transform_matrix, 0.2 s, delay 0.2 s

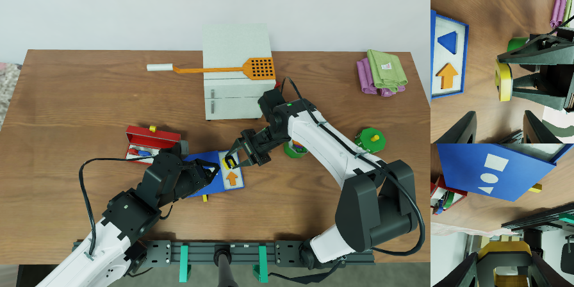R 254 -28 142, -29 69 -66, -88 -46 -10, 35. L 214 36 184, 46 -68 -57, 20 -55 81, 35. Camera 67 33 794, 34 -1 -94, 0 -100 1
right matrix: 0.380 -0.880 -0.285 0.254 -0.554 -0.463 0.692 -0.028 -0.741 -0.105 -0.663 0.142; gripper: 0.035
left matrix: 0.868 0.195 0.457 0.214 0.482 -0.550 -0.682 0.036 0.118 0.812 -0.572 0.184; gripper: 0.035

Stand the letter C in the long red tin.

right matrix: 0.380 -0.880 -0.286 0.253 -0.554 -0.464 0.692 -0.027 -0.741 -0.104 -0.663 0.142; gripper: 0.029
left matrix: 0.863 0.227 0.451 0.221 0.485 -0.617 -0.619 0.024 0.138 0.753 -0.643 0.184; gripper: 0.036
